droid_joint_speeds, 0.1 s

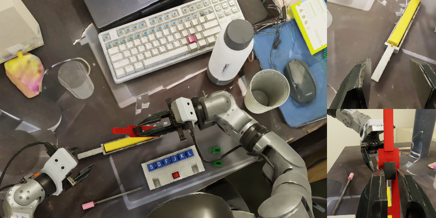R joints -32 -25 36 25 40 -21 64, 249 25 125, 1 100 5, 100 -1 -1, 14. L joints -5 78 -25 -1 -42 -4 -42, 236 174 56, 34 -72 -61, -90 -44 2, 44. Camera 108 26 984, 19 -6 -98, -30 -95 0

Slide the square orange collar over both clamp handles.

[0.00, 0.00, 0.00, 0.00, 0.00, 0.00, 0.00, 1.00, 1.28, 0.17, 0.81, -0.55, -0.55, -0.01, 1.15, 0.44]
